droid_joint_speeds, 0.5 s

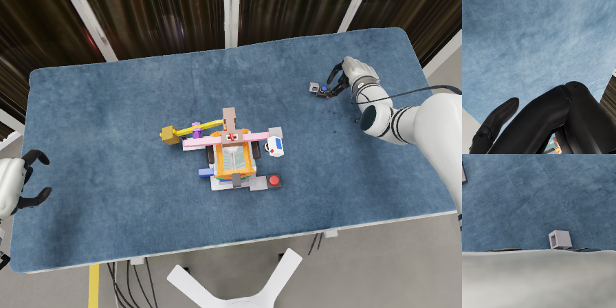R joints 79 -81 -27 -63 -169 -28 -176, 565 -319 65, 21 63 -75, 90 -42 -10, 34, tips -19 95 112, -35 123 135, -30 86 77, -42 86 60, -61 81 54. L joints -18 -58 -2 -107 75 75 17, 370 359 179, 32 -46 -83, 91 -9 40, 46, tips 12 89 119, 34 127 143, 31 83 84, 45 84 67, 61 81 58. Camera 147 10 760, 35 -5 -93, -14 -99 0

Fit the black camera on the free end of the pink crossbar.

[-0.05, -0.21, -0.08, 0.16, -0.11, -0.24, -0.09, 0.60, 0.000, 0.000, 0.000, 0.000, 0.000, 0.000, 0.000, 0.000, 0.000, 0.000, 0.000, 0.000, 0.000, 0.000, 0.000, 0.00, 0.00, 0.00, 0.00, 0.00, 0.00, 0.00, 0.50, 0.000, 0.000, 0.000, 0.000, 0.000, 0.000, 0.000, 0.000, 0.000, 0.000, 0.000, 0.000, 0.000, 0.000, 0.000]
